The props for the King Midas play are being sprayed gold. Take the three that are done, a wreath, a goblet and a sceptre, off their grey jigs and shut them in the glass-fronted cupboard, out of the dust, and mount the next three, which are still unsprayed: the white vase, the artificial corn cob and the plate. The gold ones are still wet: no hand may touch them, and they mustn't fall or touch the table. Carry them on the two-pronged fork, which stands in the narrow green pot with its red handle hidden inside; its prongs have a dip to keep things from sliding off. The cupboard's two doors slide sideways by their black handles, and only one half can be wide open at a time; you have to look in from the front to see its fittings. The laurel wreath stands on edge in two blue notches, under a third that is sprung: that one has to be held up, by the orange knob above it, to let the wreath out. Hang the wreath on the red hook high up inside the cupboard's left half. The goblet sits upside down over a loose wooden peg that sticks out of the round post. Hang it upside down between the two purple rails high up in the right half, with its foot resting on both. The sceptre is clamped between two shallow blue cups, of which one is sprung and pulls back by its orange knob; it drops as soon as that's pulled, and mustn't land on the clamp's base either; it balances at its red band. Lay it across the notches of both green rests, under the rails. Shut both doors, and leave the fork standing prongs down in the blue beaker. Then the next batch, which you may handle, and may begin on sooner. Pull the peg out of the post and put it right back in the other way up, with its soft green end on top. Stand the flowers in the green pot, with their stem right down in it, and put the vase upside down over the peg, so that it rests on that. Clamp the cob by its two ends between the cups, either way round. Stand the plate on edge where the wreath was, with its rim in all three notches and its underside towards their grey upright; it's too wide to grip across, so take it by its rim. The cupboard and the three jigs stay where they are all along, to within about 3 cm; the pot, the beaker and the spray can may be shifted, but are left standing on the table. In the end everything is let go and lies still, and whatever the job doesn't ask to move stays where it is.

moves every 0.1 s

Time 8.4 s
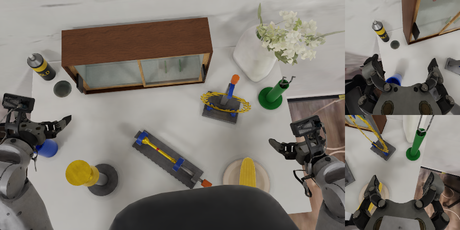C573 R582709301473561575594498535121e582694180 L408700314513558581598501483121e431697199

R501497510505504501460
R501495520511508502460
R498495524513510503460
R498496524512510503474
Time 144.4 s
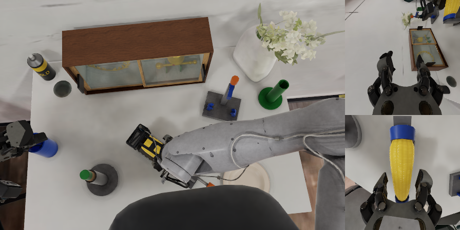C573 R488728287474595518556500583079e572628281 L418669289590500543500600499060e372631194

hold
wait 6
R506480496
R513460492
R520461492498502504500
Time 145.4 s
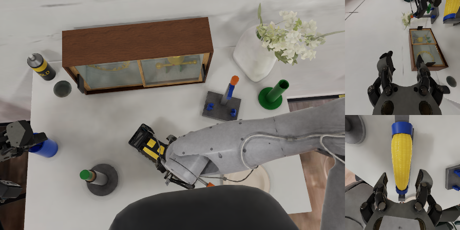C573 R492720285474595517557501582079e578623279 L418669289590500543500600499060e372631194

R528475493495504507500
R523489495495504505500
R525497496494504505460
R531502494492505507460
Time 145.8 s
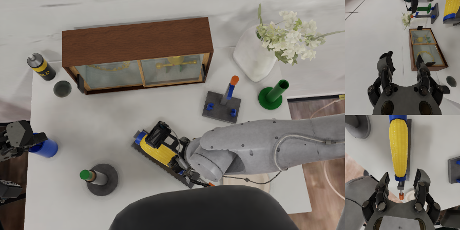C573 R502715282467594511559512580059e593622274 L418669289590500543500600499060e372631194

R535505495492507507461e550516475
R534504495492507507480e549518471
R535504492491506508492
R534504494492506508500
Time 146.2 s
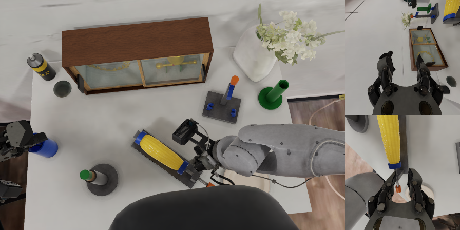C573 R515717280457590503563527573030e612627263 L418669289590500543500600499060e372631194

R535505494491507507500
R536504494491507507500
R534504495492507507500
R535504496492507507500e527513458
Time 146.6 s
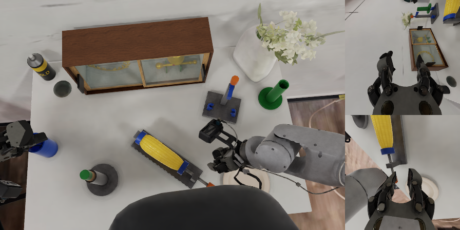C573 R528718277448585495564542564030e624630248 L418669289590500543500600499060e372631194

R537504496492507507500
R534504496492507507500
R534505496492507507500
R536505494491507508500
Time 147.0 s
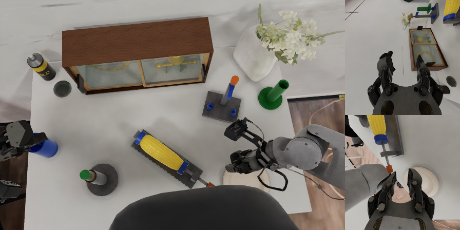C573 R541719274439578490563556554030e632633234 L418669289590500543500600499060e372631194

R534505495491507507500
R534506495491507507500
R536507495491507507500
R534508495492507506500
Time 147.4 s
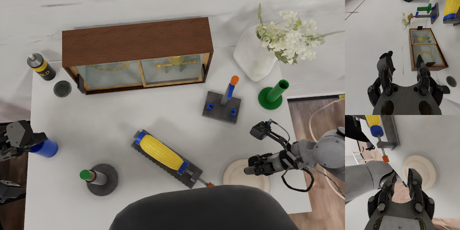C573 R554721272430570486560568542030e634635224 L418669289590500543500600499060e372631194

R532510495492507507500
R533513494490507508500
R530514495491506506500
R528517495492506505500
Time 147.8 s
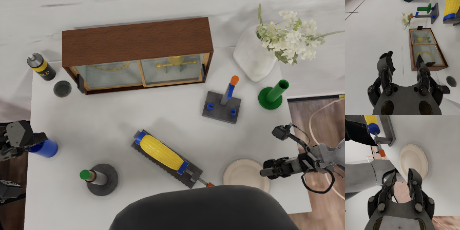C573 R566725270421560485555579528030e635636223 L418669289590500543500600499060e372631194

R525518495492505507500
R525520494491505506500
R515514496494502502500
R511511496496502501500
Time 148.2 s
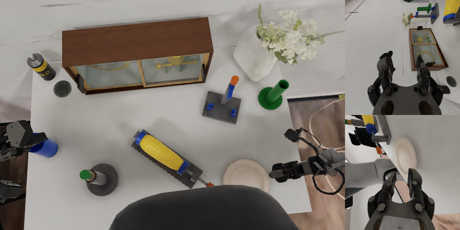C573 R574730269417554484551584518030e634637227 L418669289590500543500600499060e372631194

R509509497496502503500e497508507
R511511496495502503500
R508510498496502503500
R507508498497501502500
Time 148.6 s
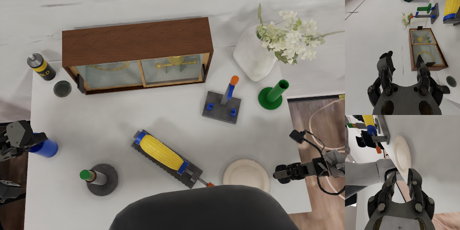C573 R577733268414549485547587513030e633639230 L418669289590500543500600499060e372631194

R505506498498501501500
R504505498498501501500
R503505498
R503505498498501501500
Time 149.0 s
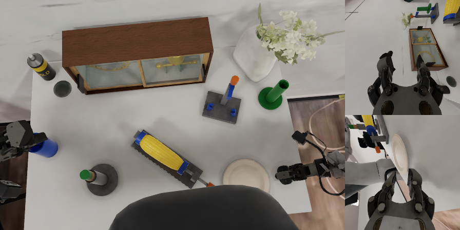C573 R580735268413547485546588510030e632641232 L418669289590500543500600499060e372631194

R503504498497501502500
R503504498
R501503499e500505498
Re501504495
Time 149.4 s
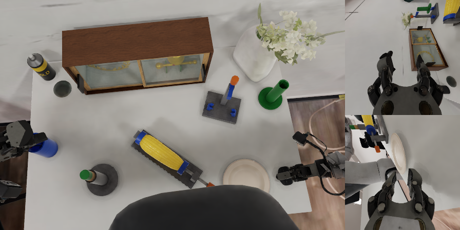C573 R580736268412545484545589508030e631642233 L418669289590500543500600499060e372631194

hold
hold
hold
hold
R497503499
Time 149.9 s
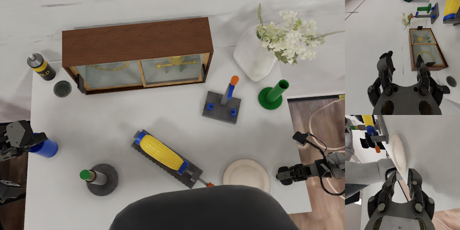C573 R580736267412545484544589508030e631642233 L418669289590500543500600499060e372631194

R494506499
R492506499
R491506498
R491507498
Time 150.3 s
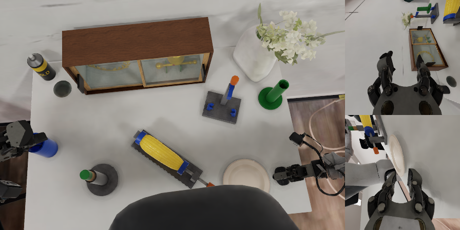C573 R578739267412546485545589508030e631643234 L418669289590500543500600499060e372631194

R491507498
R490504498
R490502497
R491501497e501503494
